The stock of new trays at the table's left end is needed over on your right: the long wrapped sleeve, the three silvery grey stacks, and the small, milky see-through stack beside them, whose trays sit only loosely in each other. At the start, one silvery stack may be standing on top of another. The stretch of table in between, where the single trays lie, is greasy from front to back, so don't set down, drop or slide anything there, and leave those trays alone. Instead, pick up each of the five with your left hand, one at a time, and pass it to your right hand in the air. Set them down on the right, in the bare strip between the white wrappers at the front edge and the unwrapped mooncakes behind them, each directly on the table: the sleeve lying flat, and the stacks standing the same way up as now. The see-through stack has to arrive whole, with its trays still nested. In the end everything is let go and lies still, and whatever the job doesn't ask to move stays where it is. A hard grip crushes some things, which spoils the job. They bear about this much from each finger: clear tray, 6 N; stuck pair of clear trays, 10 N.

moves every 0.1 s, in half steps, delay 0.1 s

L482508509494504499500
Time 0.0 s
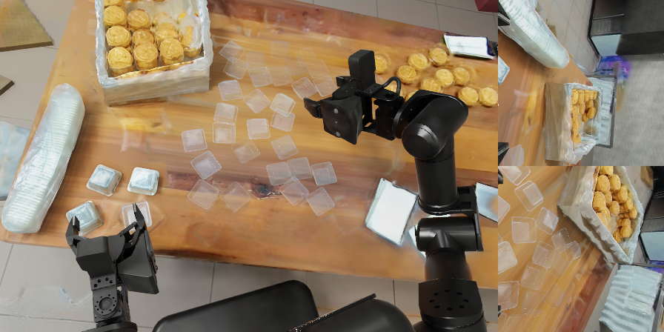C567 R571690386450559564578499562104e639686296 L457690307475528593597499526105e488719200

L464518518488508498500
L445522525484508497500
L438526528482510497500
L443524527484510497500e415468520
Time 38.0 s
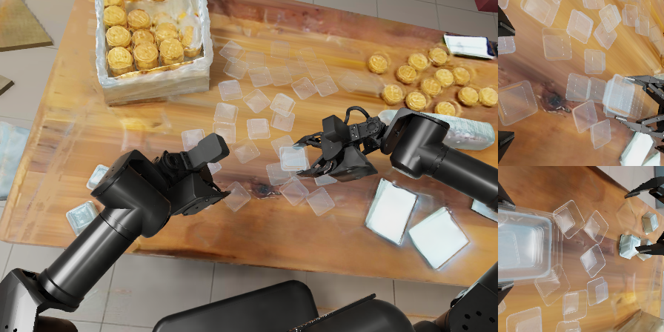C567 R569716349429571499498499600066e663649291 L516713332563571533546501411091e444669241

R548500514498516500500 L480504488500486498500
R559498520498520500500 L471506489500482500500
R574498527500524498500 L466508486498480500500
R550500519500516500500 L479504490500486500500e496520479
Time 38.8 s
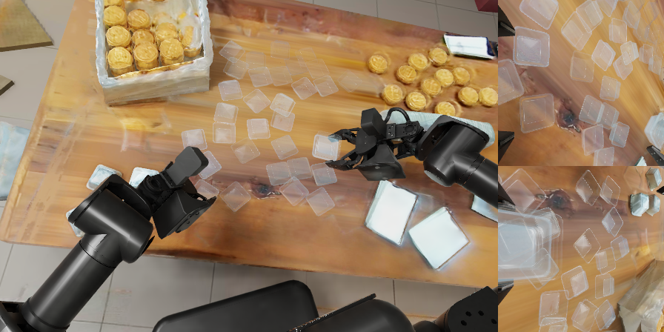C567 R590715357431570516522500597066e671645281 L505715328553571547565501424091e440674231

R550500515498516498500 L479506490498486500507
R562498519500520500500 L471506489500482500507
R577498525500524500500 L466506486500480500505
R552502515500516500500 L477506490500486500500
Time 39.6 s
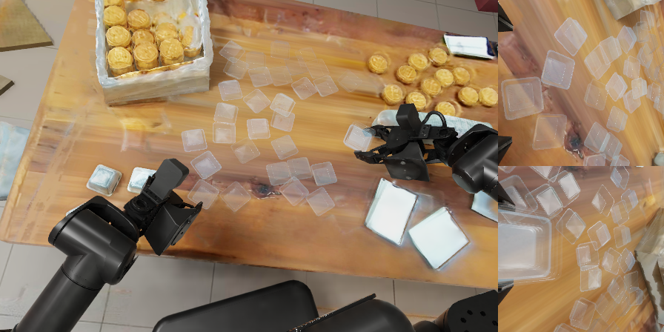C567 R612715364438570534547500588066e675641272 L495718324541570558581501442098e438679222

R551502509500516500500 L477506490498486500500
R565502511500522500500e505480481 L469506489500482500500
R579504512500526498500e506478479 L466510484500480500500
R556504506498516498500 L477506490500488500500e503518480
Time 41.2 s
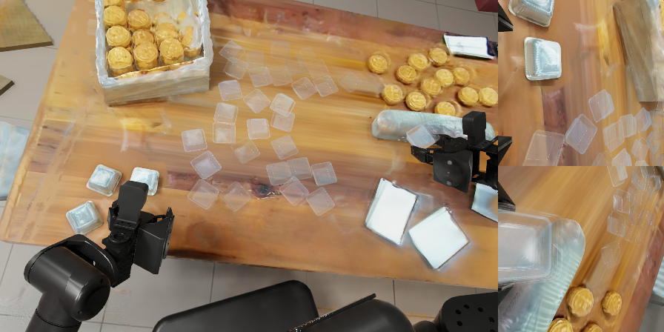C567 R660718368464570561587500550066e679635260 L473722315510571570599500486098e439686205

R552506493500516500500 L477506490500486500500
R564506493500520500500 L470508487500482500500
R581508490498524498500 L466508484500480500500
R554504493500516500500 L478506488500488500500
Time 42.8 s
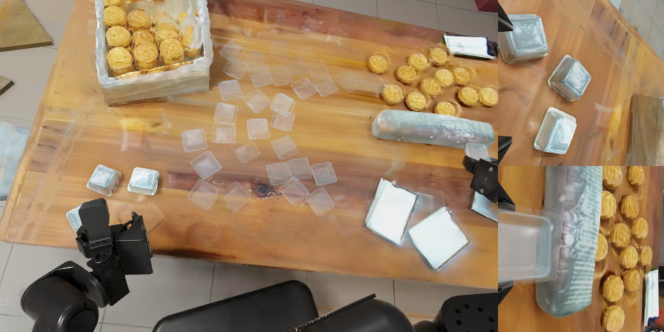C567 R708726362501570571600500498066e679637258 L452726307476570567594500533098e442691192

R517532495 L478506488500486500500
R506546501500502500500 L472506487500482500500
R503554496 L474508487500484500500
R505542497 L477506490500488500500
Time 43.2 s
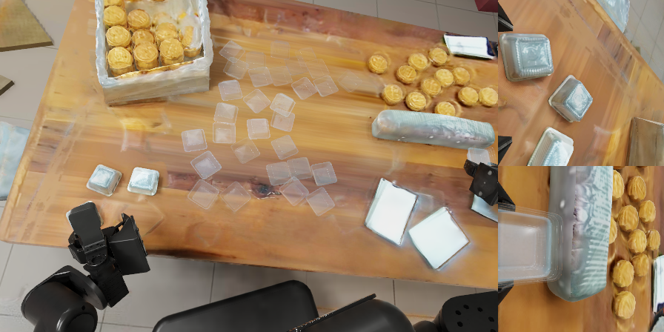C567 R710733361503570571600500496066e679640261 L447727305470570565590499543098e443692191

R505522497 L485506493498492502500
R502518498 L485504493498490500500e510512500
R500518502 L483504493500490500500
R498522500 L481506491500490500500
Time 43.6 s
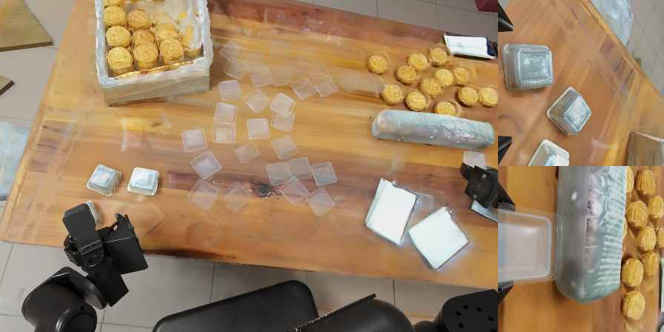C567 R711738361503571571600500496066e678642264 L444728304466570562588500548098e445693190

R500518500 L483506491500490500500
R500516498 L485506493500492500500
R500514498 L485504493498492500500
R500516498 L485504491498492502500
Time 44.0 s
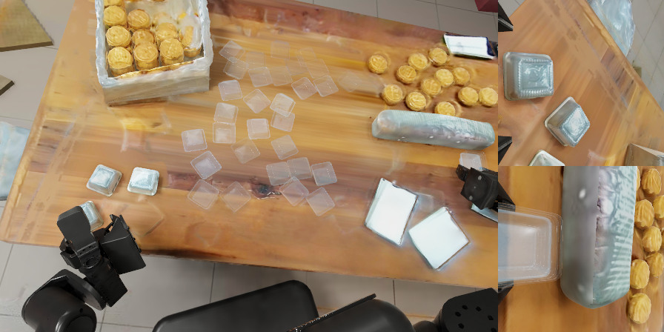C567 R711741361503571571600500496066e677644267 L441729302462571560584500554098e445694189

R500512498 L489504494500494500500
R500508498500502500518 L494502497
R500502500500502500518 L496502497
R500500500500500500512
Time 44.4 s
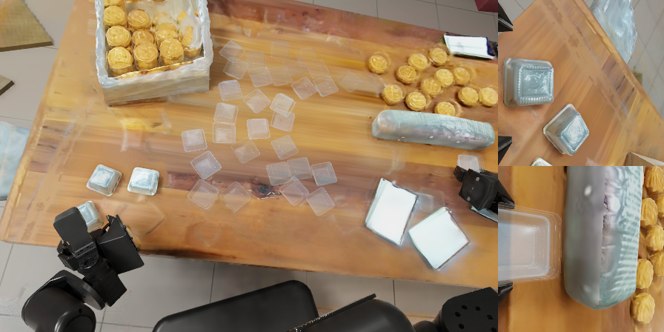C567 R711743361504570571600500495081e677645268 L440729302461571559583499556098e446695189

hold
hold
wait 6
R500480490 L492524513
R499460482 L485546526
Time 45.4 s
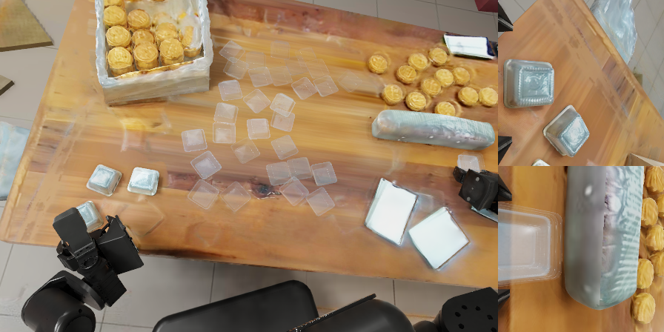C567 R710742360503571570600500496083e677643265 L439730303460570559583500556098e446695189

R502440474500502500514 L487556526
R498430473502500502514 L490550525500498500500
R499446482502500502510 L493534515
R480452488502492500500 L498526512
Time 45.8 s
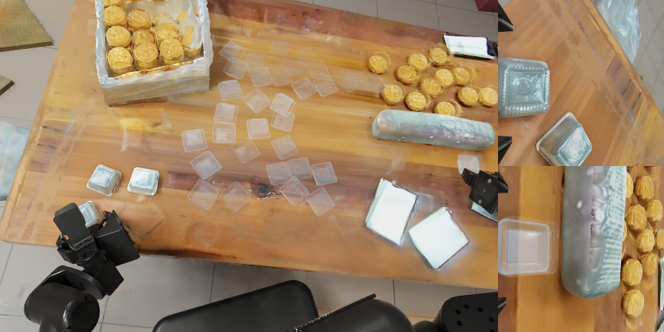C567 R711730355503571571600500496097e679637256 L436740307459570558582500557098e448698192

R455450490500482500500 L496520513
R467460492500486500500 L500516510
R461478503502482500500 L503506505498500500460
R441490510500474500500 L504502503500500500460
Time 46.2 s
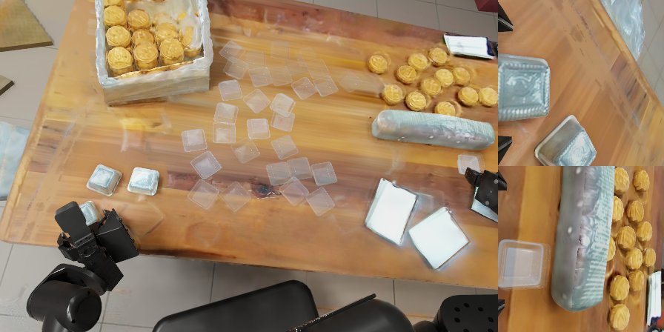C567 R703724354494571570600500508097e680632252 L435743309459570558582501557090e449699194

R430490516500472500500 L504500503500502498460
R430490518500470500500 L506502501500502498460
R428492518500468500500 L504502499500500500460
R430492518500470500500 L504502501500500500460
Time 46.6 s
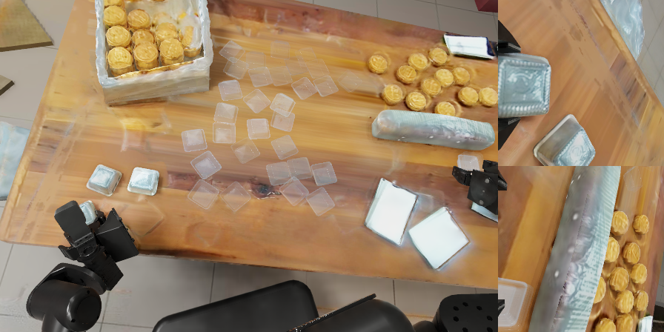C567 R689722357479571567595500530097e679632253 L435743309459570559582500557063e449698194

R428492518502470500500 L504482501498502500460
R428492518502470500500 L504460501
R433494515500472500500 L515438509502508500490
R437492513500474500500 L528430515504516501490
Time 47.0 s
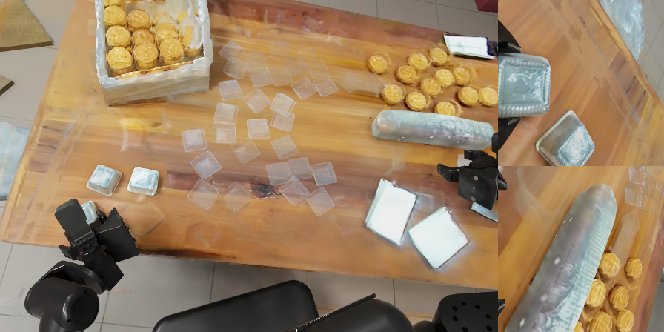C567 R674720360465571561587500550097e679633257 L437737309462572558584500555063e448697195

R454494510500482500500 L526446513504516501490
R448494509500480500500 L538466517502522502490e496496513
R436494507500474500500 L557478520500532500490e497498518
R452494508500482502500 L542484517502522500490
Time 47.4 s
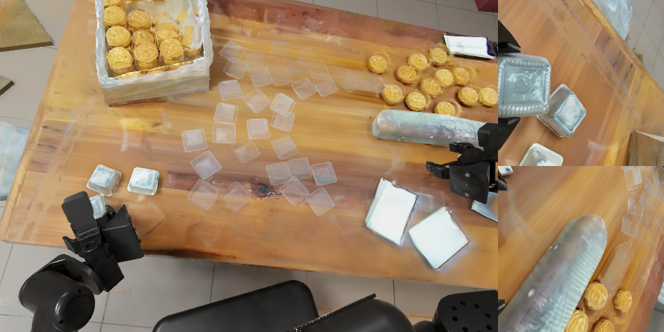C567 R663719362456571555577500563097e678634260 L446730312473571565592500539063e445695197

R452494506500482502500 L540486517502520502490
R438494504500476500500 L558490518502530500490
R448494505502482500500 L544490516502524500490
R447494503500482500500 L540490513500522502490
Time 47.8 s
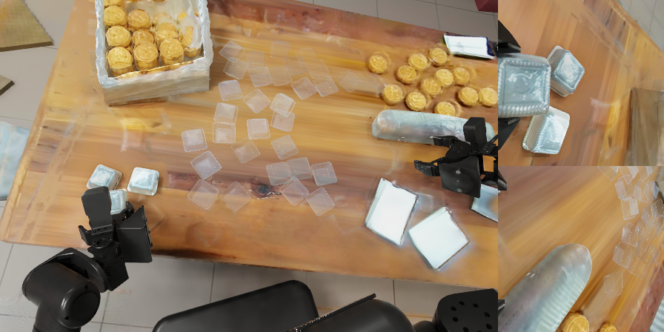C567 R653718363448570548568500573097e678635263 L455728315484571569597500523063e445694201

R435492499500478500500 L554488517500528500490
R439492502502480500500 L544490516502524500490
R441492498500480500500 L544490516502524502490
R434492497500478500500 L552490517500528502490
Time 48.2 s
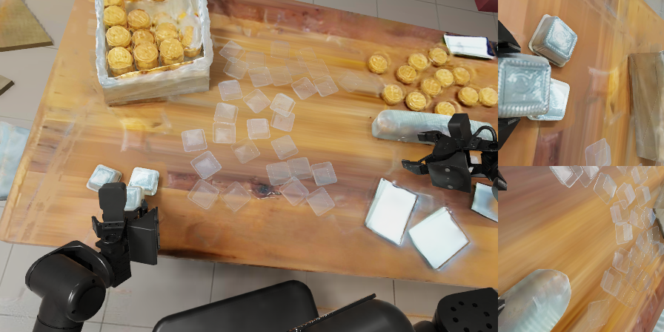C567 R642717362442571540557500582097e677636265 L465727317497571570600500505063e443692204

R438490497502482502500 L546488516502524500490
R438492495500482502500 L546490516502524500490
R432492492500480500500 L554492517500528500490
R436490495502482500500 L548490516500524500490
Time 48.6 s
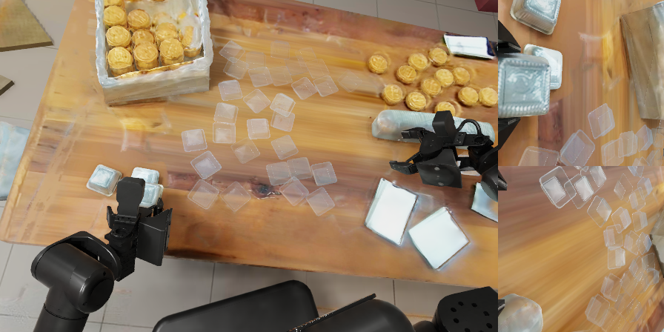C567 R628716361437571531545500589097e676637268 L476725320511571570599499485063e443691209

R438490493500482500500 L544490516502524502490
R433490490500480500500 L552490517502528500490
R439490491502482502500 L546492516500524500490
R439490489502484502500 L544492516500524502490
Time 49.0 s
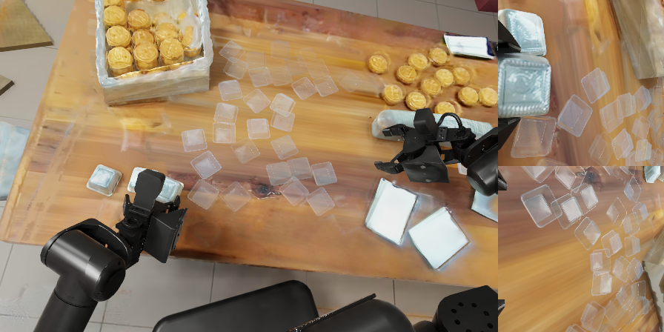C567 R616715359433571523533500595097e675639272 L486724323523571567595499467063e442688216

R433490487500482500500 L552492517502528502490
R437490487500484500500 L546492514502524500490
R439490488502484500500 L546492514500524500490
R434490485502484500500 L552490519500528500490
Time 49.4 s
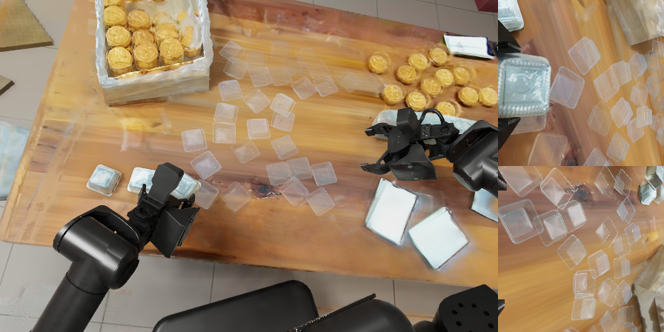C567 R603713356431571514520500598097e673641276 L497722326537571560585499448063e443685223

R440490486500486502500 L546490518502524500490
R440490486500484500500 L544492516502524502490
R436490485500484500500 L554492515500528502490
R438488485502486502500 L546492514500524500490
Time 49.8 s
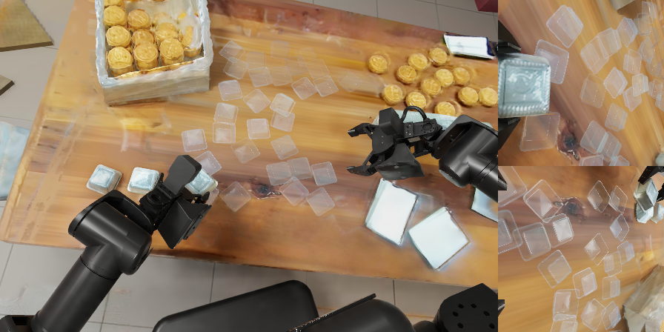C567 R590712353430571507510501600097e671644280 L508721329548571552574499432063e444681231

R440490484502486500500 L544494516502524500490
R434492481500484500500 L550494517502528500490
R440490484502484502500 L546492514500524500490
R442490486502486500500 L542494515500522502490
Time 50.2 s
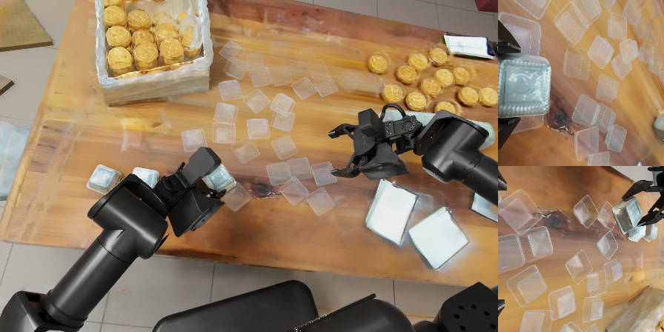C567 R580711349429570500501500600097e668646285 L516719331556570544562499422063e446678238

R436490483500484500500 L550492519502528502490
R438488481500484502500 L546492516502524500490
R440490484502486500500 L542494515500522500490e526492535
R442492486502486500500 L544494516500526502490
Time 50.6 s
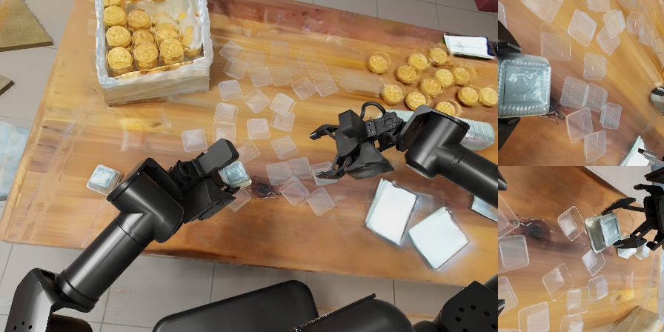C567 R568710346430571493491501600097e664649290 L526718334563570533547499412063e451674245

R442490484502486500500e473526526 L544492516502524500490
R469492493500492500500e485520514 L521496510502512500490
R473494491500494502500 L515500507500508502490
R473500491500494500500 L521496508500512502490
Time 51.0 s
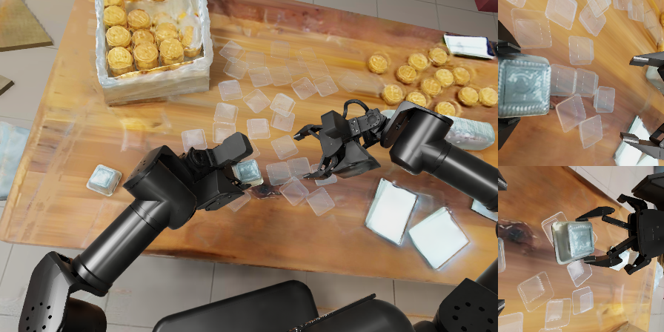C567 R560708344430571488483500599097e660652294 L532717336566571525536499407063e455673251

R471498493500494500500 L523494508502512500490
R477496494500494500500 L515498509502508500490
R482494497 L513498506500508500490
R486496498500498500500 L513496504500508500490
